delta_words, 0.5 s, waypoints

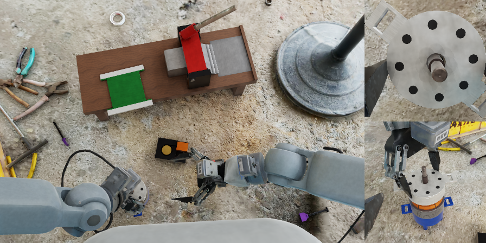R -30 948 133, -91 42 -5, -5 0 100, 101. L -148 1059 112, 17 96 20, 78 0 -63, 86. Camera 1197, 0 96 29, 100 0 0

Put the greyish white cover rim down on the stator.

R right 0 tipaway 0 open 1 L down 15 tipaway 0 close 41
